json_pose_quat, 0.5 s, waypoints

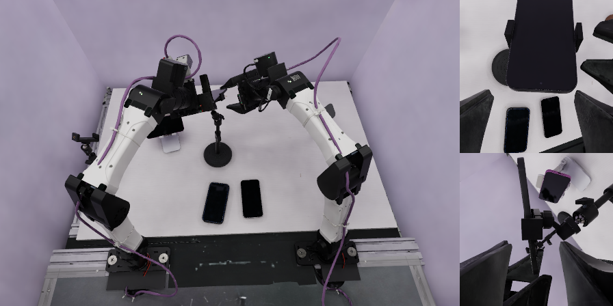R 419 -3 308, 53 53 -66, -62 -28 -73, 52. L 379 84 306, 67 -34 -66, -10 -92 37, 87. Camera -185 7 963, 52 -1 -85, -3 -100 -1
{"right": {"position": [0.419, -0.003, 0.308], "rotation": [0.399, -0.793, 0.447, -0.111], "gripper": 0.052}, "left": {"position": [0.379, 0.084, 0.306], "rotation": [0.195, 0.911, 0.024, 0.361], "gripper": 0.087}}

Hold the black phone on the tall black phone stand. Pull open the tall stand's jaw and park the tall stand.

{"right": {"position": [0.433, 0.005, 0.298], "rotation": [0.406, -0.786, 0.450, -0.120]}, "left": {"position": [0.402, 0.074, 0.308], "rotation": [0.206, 0.901, 0.018, 0.381]}}
